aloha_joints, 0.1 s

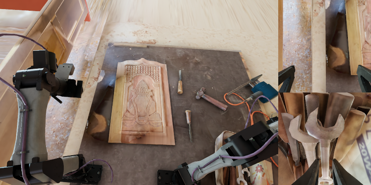R joints -63 116 87 -70 12 -51, 123 -553 72, -26 4 -97, -19 -98 1, 19. L joints 12 75 91 -79 5 10, 276 274 307, 47 0 -88, 0 -100 0, 90. Camera -90 -30 874, 55 2 -83, 7 -100 3
[0.216, 1.301, 1.597, -1.385, 0.095, 0.183, 1.00, -1.100, 2.031, 1.524, -1.218, 0.210, -0.895, 0.21]

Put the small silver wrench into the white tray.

[0.216, 1.301, 1.597, -1.385, 0.095, 0.183, 1.00, -1.110, 2.053, 1.488, -1.186, 0.232, -0.902, 0.00]
